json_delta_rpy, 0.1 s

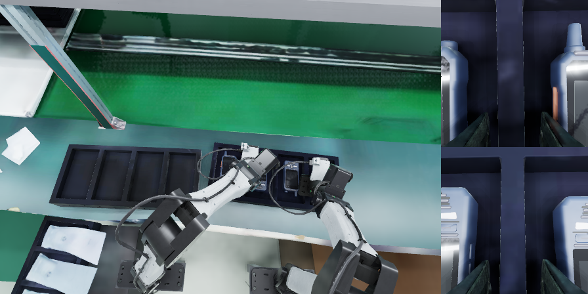R 336 -312 34, 58 -4 -81, -6 -100 0, 39. L 351 -83 33, 42 -4 -91, -7 -100 1, 39. Camera 76 11 837, 42 0 -91, 5 -100 2

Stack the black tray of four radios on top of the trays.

{"right": {"position": {"x": -0.3, "y": 0.1, "z": -2.0}, "grip": 0.38}, "left": {"position": {"x": 0.2, "y": 0.1, "z": -2.3}, "rotation": {"roll": -0.2, "pitch": -0.1, "yaw": 0.0}, "grip": 0.38}}
